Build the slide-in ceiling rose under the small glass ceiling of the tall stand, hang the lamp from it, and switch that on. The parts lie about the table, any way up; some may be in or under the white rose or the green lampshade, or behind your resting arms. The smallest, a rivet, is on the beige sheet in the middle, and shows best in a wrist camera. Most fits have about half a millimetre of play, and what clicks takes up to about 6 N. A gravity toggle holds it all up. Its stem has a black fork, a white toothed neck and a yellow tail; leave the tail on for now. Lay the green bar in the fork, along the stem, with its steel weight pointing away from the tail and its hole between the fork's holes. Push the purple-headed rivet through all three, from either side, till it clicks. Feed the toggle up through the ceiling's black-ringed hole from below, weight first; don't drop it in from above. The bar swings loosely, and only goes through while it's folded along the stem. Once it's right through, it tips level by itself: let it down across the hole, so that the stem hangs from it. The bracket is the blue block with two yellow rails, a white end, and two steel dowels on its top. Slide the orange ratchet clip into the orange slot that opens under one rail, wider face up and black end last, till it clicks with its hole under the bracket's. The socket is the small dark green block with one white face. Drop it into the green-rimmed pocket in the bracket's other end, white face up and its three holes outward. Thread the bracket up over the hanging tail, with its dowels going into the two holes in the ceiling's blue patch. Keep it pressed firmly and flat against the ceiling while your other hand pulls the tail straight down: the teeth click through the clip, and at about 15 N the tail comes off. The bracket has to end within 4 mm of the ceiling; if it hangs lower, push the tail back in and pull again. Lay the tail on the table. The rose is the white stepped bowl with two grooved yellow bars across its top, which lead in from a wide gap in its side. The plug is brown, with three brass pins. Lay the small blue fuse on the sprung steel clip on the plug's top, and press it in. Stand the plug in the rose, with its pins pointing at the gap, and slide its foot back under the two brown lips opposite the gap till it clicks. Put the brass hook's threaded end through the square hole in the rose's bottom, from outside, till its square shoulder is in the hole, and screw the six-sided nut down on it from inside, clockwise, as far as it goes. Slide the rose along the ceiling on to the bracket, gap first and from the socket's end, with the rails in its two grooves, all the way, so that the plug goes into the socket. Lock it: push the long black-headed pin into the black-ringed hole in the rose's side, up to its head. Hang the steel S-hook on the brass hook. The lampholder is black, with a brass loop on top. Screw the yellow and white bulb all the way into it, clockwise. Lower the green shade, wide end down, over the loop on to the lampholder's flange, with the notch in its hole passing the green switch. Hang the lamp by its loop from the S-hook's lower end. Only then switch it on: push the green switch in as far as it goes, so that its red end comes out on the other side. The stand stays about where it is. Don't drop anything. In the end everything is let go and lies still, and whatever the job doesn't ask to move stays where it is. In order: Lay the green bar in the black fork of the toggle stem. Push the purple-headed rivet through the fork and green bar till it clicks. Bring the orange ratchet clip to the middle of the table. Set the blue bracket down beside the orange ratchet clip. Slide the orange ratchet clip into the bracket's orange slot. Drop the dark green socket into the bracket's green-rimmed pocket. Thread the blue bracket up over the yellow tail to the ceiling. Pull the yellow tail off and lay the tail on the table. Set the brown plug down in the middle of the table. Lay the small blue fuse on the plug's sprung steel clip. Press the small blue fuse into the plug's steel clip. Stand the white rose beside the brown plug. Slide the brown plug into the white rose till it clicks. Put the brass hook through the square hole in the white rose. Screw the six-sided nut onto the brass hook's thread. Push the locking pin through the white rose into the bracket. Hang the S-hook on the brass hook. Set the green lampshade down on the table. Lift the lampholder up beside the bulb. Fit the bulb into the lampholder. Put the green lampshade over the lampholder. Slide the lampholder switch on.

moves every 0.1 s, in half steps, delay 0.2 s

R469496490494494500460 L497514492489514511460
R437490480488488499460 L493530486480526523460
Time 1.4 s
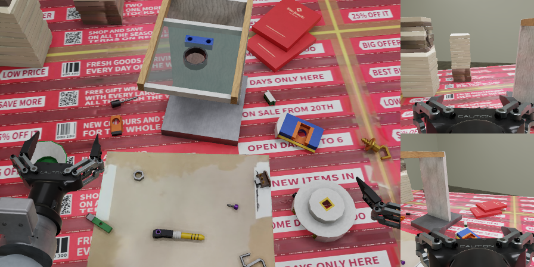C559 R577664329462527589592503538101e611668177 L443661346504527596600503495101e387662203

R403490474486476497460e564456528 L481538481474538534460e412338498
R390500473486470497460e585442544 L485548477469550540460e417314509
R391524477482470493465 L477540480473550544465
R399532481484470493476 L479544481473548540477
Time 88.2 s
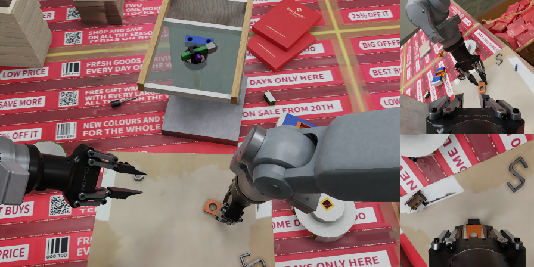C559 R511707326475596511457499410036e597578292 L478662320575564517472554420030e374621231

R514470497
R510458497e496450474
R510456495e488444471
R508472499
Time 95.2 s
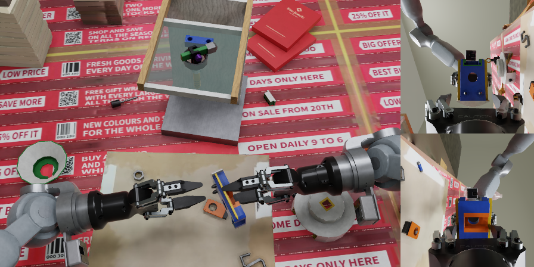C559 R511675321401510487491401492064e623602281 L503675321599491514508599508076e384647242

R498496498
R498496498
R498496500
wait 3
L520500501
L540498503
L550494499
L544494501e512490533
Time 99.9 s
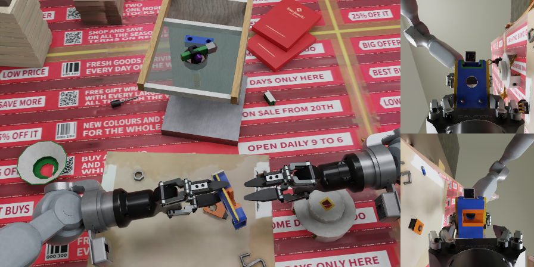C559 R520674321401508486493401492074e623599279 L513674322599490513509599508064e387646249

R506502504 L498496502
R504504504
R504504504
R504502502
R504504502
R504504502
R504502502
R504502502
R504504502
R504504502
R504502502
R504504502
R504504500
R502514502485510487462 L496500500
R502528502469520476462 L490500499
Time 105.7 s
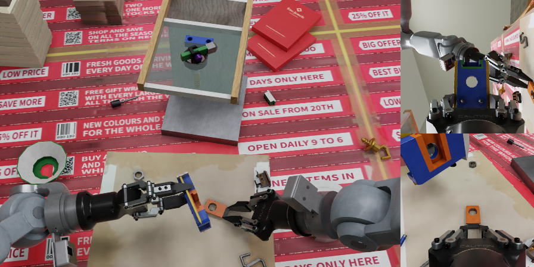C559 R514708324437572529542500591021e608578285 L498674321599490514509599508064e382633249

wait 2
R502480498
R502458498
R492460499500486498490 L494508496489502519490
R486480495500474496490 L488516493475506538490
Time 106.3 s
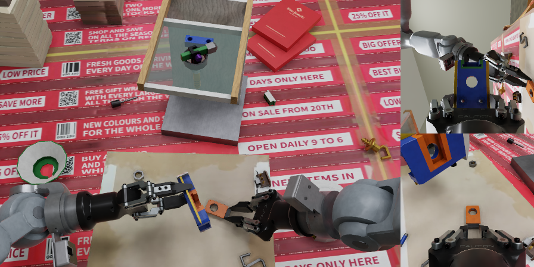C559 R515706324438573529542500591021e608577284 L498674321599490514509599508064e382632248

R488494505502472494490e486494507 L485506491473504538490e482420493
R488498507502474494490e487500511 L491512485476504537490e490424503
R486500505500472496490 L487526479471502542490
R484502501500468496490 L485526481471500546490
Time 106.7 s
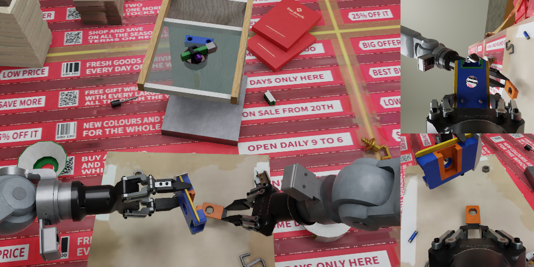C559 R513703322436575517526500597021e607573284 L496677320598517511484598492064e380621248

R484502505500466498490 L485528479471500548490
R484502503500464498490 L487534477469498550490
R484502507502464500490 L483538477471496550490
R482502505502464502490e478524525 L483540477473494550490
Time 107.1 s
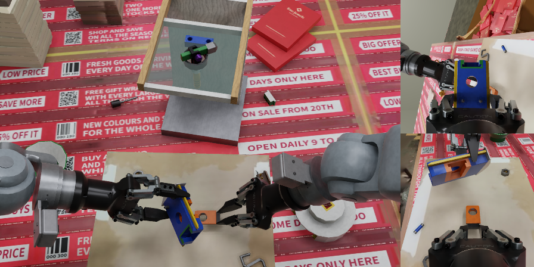C559 R510704320436577498499501600021e601574288 L492685317584555503449580469064e382603252

R484504503500464502490e480532525 L481544477473492552490
R482502503500462504490 L481544479473494552490
R480502505500462506490 L479546481475494552490e564460562
R482504507500464506490 L475548486477492553490e570470567
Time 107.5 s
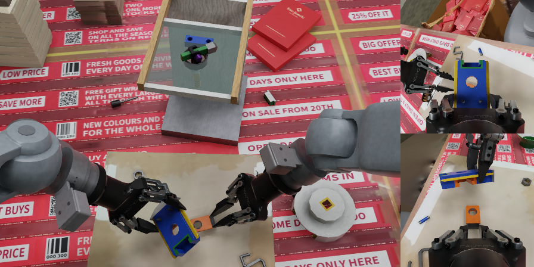C559 R506704318437575480471502596021e595579294 L488693313557582493426548452064e392589261

R484504505502466506490 L483540491481492549490
R484502505501468508490 L482538495483494547490
R486502505500478506490e489538517 L484528497488494535490
R490502507500484504490e497536512 L486522501492496526490
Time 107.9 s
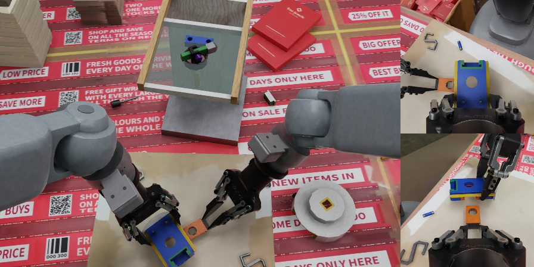C559 R504705317441573465450501587021e589584298 L484702310529594483418515444064e404583273

R492498505500492504490 L490512501497498514490
R496498506 L498506502
hold
hold
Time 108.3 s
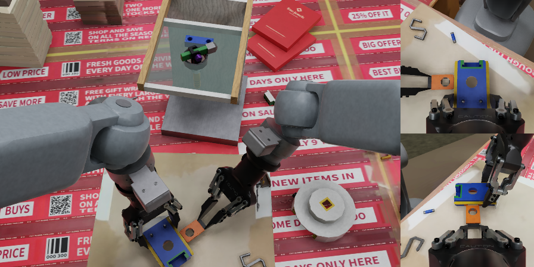C559 R502706318443571459442501582021e587590301 L482705310514597479418500442064e414582279

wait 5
R500508502 L500508500
R500514502 L500518500
R498516500 L500518498498500498490
R498512498 L500512498
R500506500e508510501 L500510498
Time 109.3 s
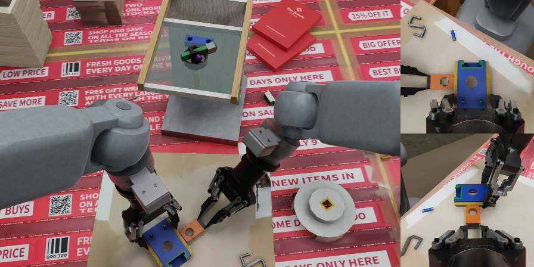C559 R502707318442571459442500582021e587591301 L482707311515597479418500442064e414583280

Re510508499 L500510498
L500510498
L500510498
L500510498
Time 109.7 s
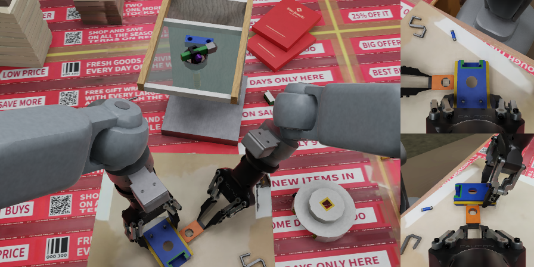C559 R502708318442571459442500581021e588592301 L482707311515596478418500442064e414583280

L500510498
L500510498
L500510498
L500510498
L500510498
L500510498
L500510498
L500510498
R498500496500502498490 L500510498
R494500494502506496490 L500510498
R493500492 L500510498
R495500488 L500510498
R497500490 L500510498
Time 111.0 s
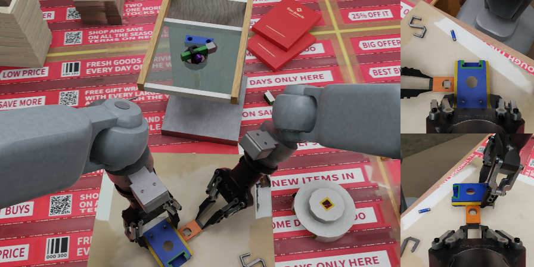C559 R501708318442572462445500583021e588591301 L482707311515596478418500442064e414583280

R497500492 L500510498
R495500492 L500510498
R493500492498498500490 L500510498
R489500487 L500510498
R485500483498498502490 L500510498
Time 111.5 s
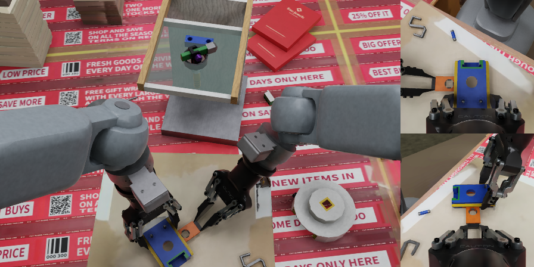C559 R500708317442572462445500583021e588591301 L482707311515596478418500442064e414583280

R485500483 L500510498
R487500485 L500510498
R487500485 L500510498
R487500485 L500508498
R487500485 L500508498
R487500485 L500510498
R487500485 L500510498
R487500485 L500510498
R487500485 L500510498
R487500485 L500510498
R487500485 L500510498
R487500485 L500510498
R487500485 L500510498
R495500490 L500510498
R504502496 L500508498
R500500494 L500510498
R497500492 L500510498
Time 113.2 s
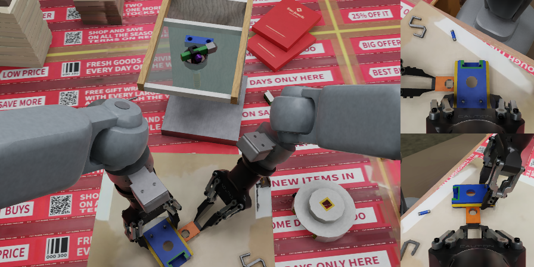C559 R500708317442572461444500583021e588591301 L482707311515596478418500442064e414583280

R499500492 L500510498
R499500490 L500510498
R499500490 L500508498
R499502490 L500510498
R499502490 L500510498
R499502492 L500510498
R499502492 L500510498
R497502492 L500510498
R496502494 L500508498
R496502494e502510502 L500508498
R496502494e504510500 L500510498
R496500494 L500510498
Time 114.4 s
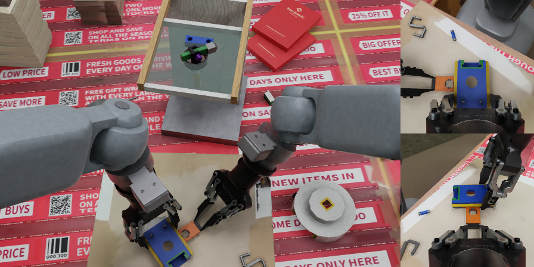C559 R500708317442572461444500583021e588591301 L482707311515596478418500442064e414583280

R496500494 L500510498
R496500494 L500510498
R496500494 L500510498
R499500492 L500508498
R499500492 L500508498
R499502492 L500510498
R495502490 L500510498
R491502487 L500510498
R489500485 L500510498
R485500483 L500508498
R485502483 L500508498
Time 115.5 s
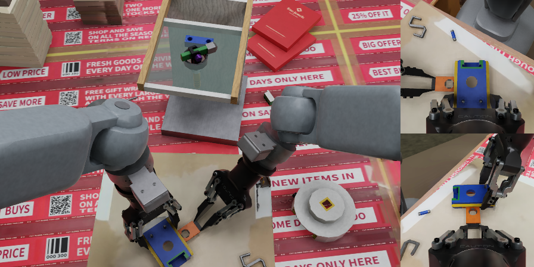C559 R500708317442572461445500583021e589592301 L482707311515596478418500442064e414583280

R487502485 L500510498
R487502485 L500510498
R487500485 L500510498
R487500485 L500510498
R487502483 L500510498
R487502483 L500508498
R487500485 L500508498
R487500485 L500510498
R487502485 L500510498
R487502483 L500510498
R487500485 L500510498
R487500485 L500508498
R495502490 L500508498
R504502496 L500510498
R500500494 L500510498
R497498492 L500510498
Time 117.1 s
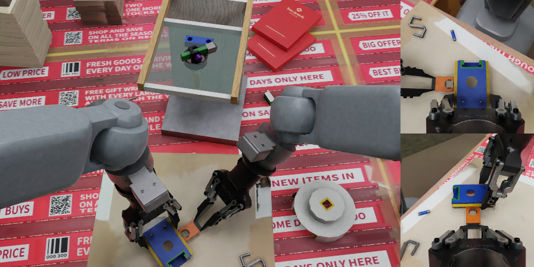C559 R500708317442572461444500583021e589592301 L482707311515596478418500442064e414583280

R499498490 L500508498
R501500490 L500508498
R501500490 L500510498
R501502488 L500510498
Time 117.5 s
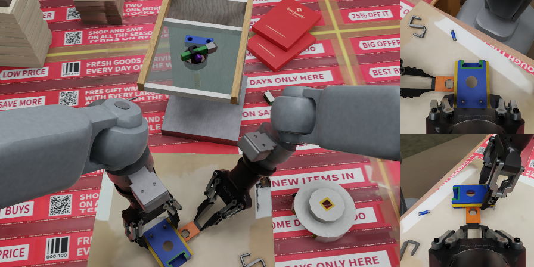C559 R500708317442572461445500583021e589592301 L482707311515596478418500442064e414583280

R501502490 L500510498
R499504490 L500508498
R499504492 L500508498
R496504494 L500510498
R496504494 L500510498
R496502496 L500510498
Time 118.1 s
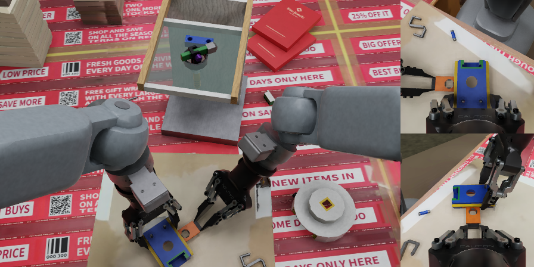C559 R500708317442571461444500583021e589592301 L482707311515596478418500442064e414583280

R494502496 L500508498
R494500496 L500508498
R496500496 L500510498
R496500496 L500510498
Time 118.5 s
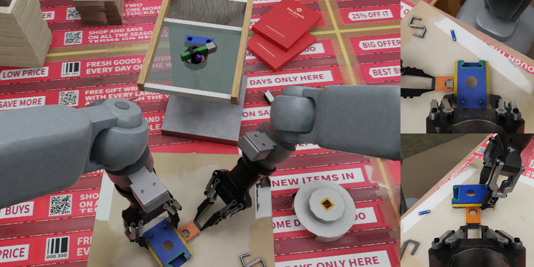C559 R500708317442571461444500583021e589592301 L482707311515596478418500442064e414583280

R496498494 L500510498
R499498492 L500508498
R499500492 L500508498
R499502492 L500510498
R495502490 L500510498
R491502487 L500508498
R489500485 L500508498
R485500483 L500510498
R487502483 L500510498
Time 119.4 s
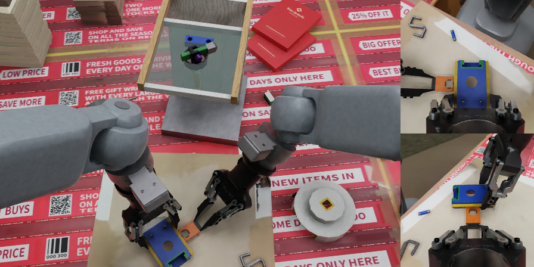C559 R500708317442572461445500583021e589592301 L482707311515596478418500442064e414583280

R487502483e500508502 L500510498
R487500485 L500508498
R487500483 L500508498
R487502483 L500510498
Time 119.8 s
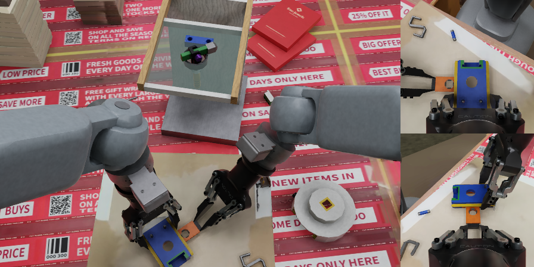C559 R500708318442572462445500583021e589592300 L482707311515596478418500442064e414583280

R487502483 L500510498
R487500483 L500508498
R487500483 L500508498
R487502483 L500510498
R487502483 L500510498
R487500483 L500508498
R487500483 L500508498
R487502483 L500510498
R493500488 L500510498
R499500492 L500508498
R502500496 L500508498
R508500499 L500510498
R512500503 L500510498
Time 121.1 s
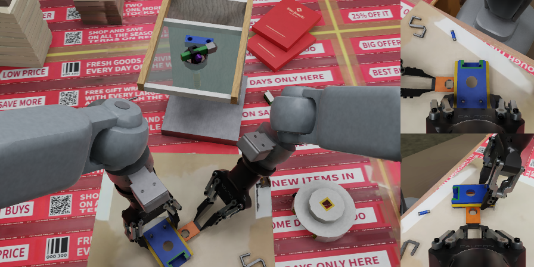C559 R500708317442572461444500583021e590592300 L482707311515596478418500442064e414583280

R515498509 L500508498
R510498507 L500508498
R504498504 L500510498
L500510498
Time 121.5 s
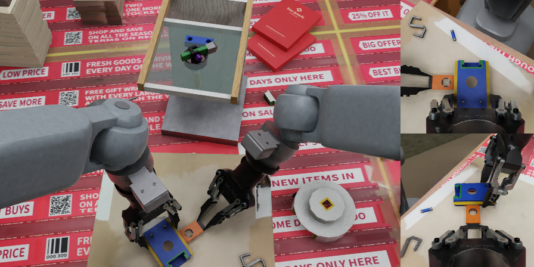C559 R502708318442571460444501583021e590593300 L482707311515596478418500442064e414583280

L500508498
L500508498
L500510498
L500510498
L500508498
L500508498
L500510498
L500510498
L500508498
L500508498
R494500496 L500510498
R488502493502498498490 L500510498
R489502489 L500508498
R489500487 L500508498
R493500490 L500510498
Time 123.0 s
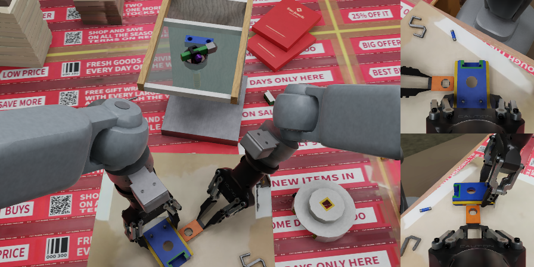C559 R501708318443572461444500583021e590592300 L482707311515596478418500442064e414583280

R495500492 L500510498
R492500495498500502490 L500508498
R490500495 L500508498
R488502493 L500510498
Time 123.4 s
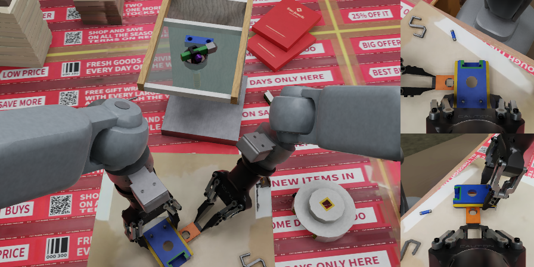C559 R500708317443572461443500582021e589592301 L482707311515596478418500442064e414583280

R487500489498500502490 L500510498
R487500489 L500508498
R487500489 L500508498
R489500491 L500510498
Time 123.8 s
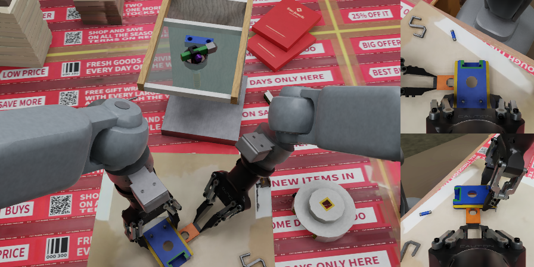C559 R500708316443572460443501582021e589592301 L482707311515596478418500442064e414583280

R489500491 L500510498
R489500491 L500508498
R489500491 L500508498
R489500491 L500510498
R489500491 L500510498
R490500493 L500508498
R492500493 L500508498
R494500496 L500510498
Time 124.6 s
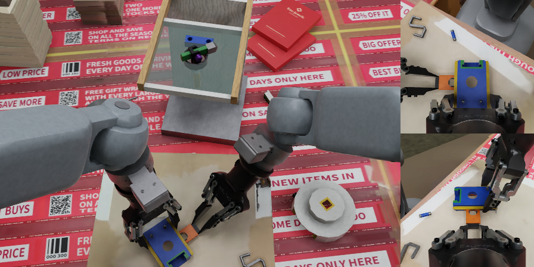C559 R499708316443571460443501582021e589592301 L482707311515596478418500442064e414583280

R494500496 L500510498
R494500496 L500508498
R494500496 L500508498
R494500496 L500510498
R496500498 L500510498
R498500498 L500508498
L500508498
R492500495 L500510498
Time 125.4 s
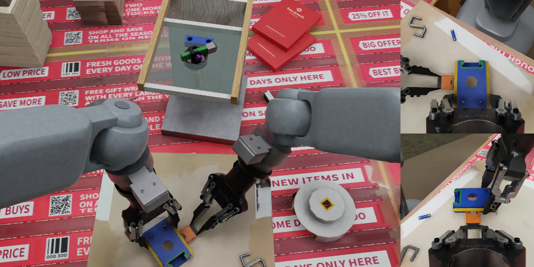C559 R498708315442571460443501582021e589593301 L482707311515596478419500442064e414583280

R485500489 L500510498
R481500487 L500508498
R483500487 L500508498
R485500489 L500510496
R487500491 L500510496
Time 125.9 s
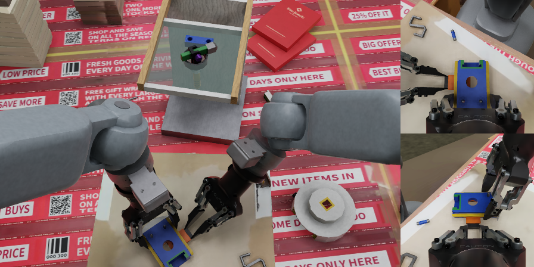C559 R495708313442571460443501582021e587592301 L482707311515596478419500442064e414583280

R490500493 L500508496
R492500493 L500508496
R494500496 L500510496
L500510496
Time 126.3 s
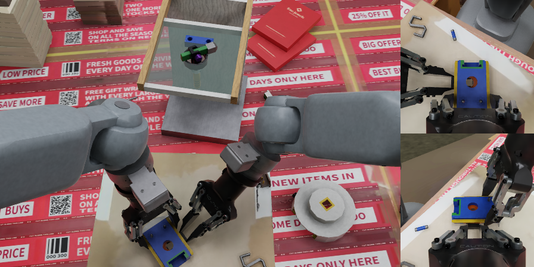C559 R493708312442571460443501582021e587592302 L482707311515596478419500442064e414583280

L500508496
L500508496
L500510496
L500510496
L500508496
L500508496
L500510498
L500510496
L500508496
L500508496
L500510496
R500500500500500500514 L500510496
R500500500500500500510 L500508496
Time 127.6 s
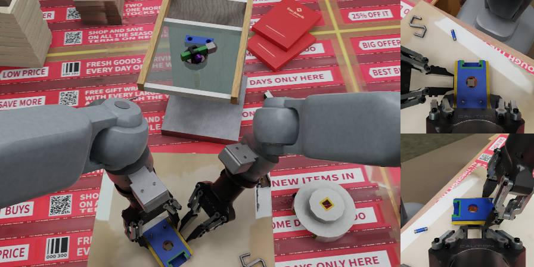C559 R492708311442571460443501582021e586592302 L482707311515596478419500442064e414583280

R500500500500500500508 L500508496
L500510498
R515482509 L500510498
R531466518 L500508496
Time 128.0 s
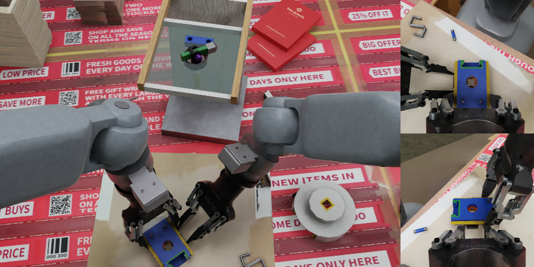C559 R492708311442571460444501583029e587592301 L482707311515596478419500442064e414583280

R523472522 L500508496
R511490513 L500510498
R506498504 L500510498
R506498504 L500508496
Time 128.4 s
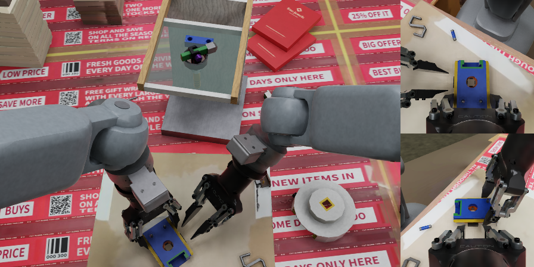C559 R495703313442571459443501582030e589590300 L482707311515596478419500442064e414583280

R506500504 L500508496
R504500504 L500510498
R504500504 L500510498
R504500504 L500508496
R504500504 L500508496
R504500504 L500508498
R504500504 L500510498
R502500504 L500510496
L500508496
L500508498
L500510498
R520494527503516492500 L500510496
R541490555503530486500 L500508496
R559484580503548482500 L500508498
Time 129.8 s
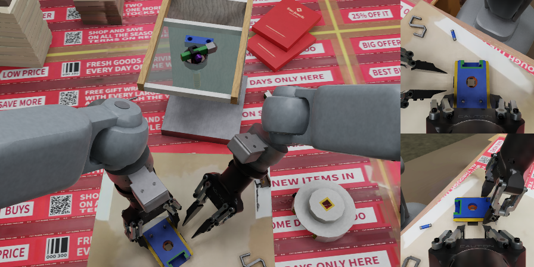C559 R497703316442572462447502585030e591588299 L482707311515596478419500442064e414583280

R568484591503558480500 L500508498
R576484595505564482500e575484455 L500510496
R574486595505568484500e577498455 L500510496
R568486593505570492500 L500508498
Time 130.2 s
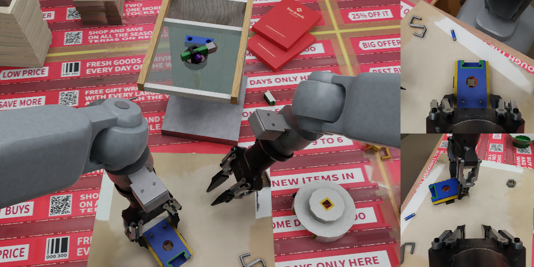C559 R511700335443581489485503599030e600583293 L482707311515596478419500442064e414583280

R564486592506570494500 L500508498
R568494595506572498500 L500508496
R566496594508570503500e554542471 L500510496
R564502596509570509500e552558477 L500510498
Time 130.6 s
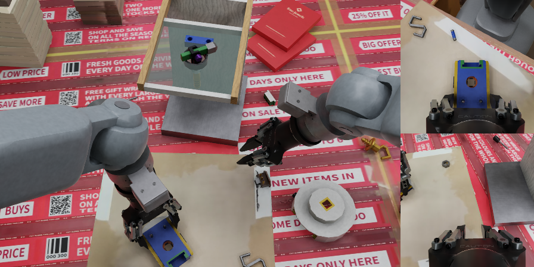C559 R524698354448584518532499595030e611584286 L482707311515596478419500442064e414583280

R560506596511568515500 L500508498
R554512590511560515500 L500508496
R550512589513556515500 L500508496
R538510571509542513500e508550505 L500510498
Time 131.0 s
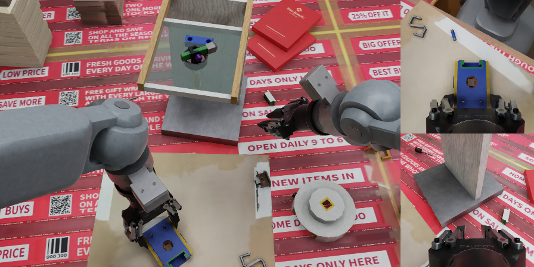C559 R539698377461576551578497563030e620594282 L482707311515596478419500442064e414583280

R527510548505528510500e506546502 L500510498
R514506525504514506500 L500508496
R506506506 L500508496
L500510498
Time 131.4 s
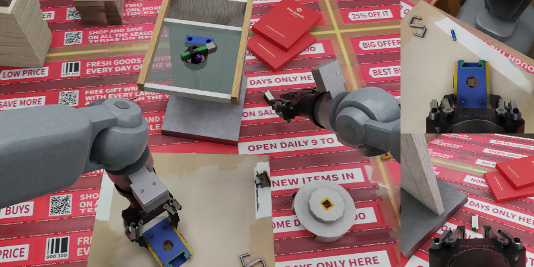C559 R544699388469571563589500545030e620600283 L482707311515596478419500442064e414583280

L500510498
L500508496
L500508496
L500508498
L500508498
L500510496
L500510496
L500508498
L500508498
L500508496
R493512512 L500510496
R488524523 L500510498
R486528525 L500508498
R491526521 L500508496
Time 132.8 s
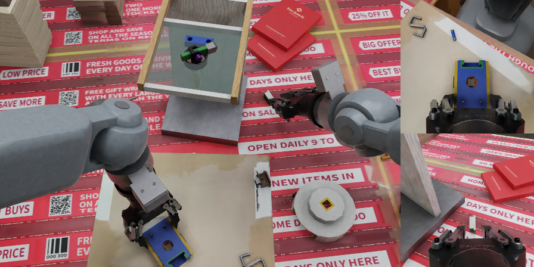C559 R543702390469571564590500544030e619602284 L482707311515596478419500442064e414583280

R493518516 L500510496
R495512510 L500510498
R498504504 L500508498
L500508496
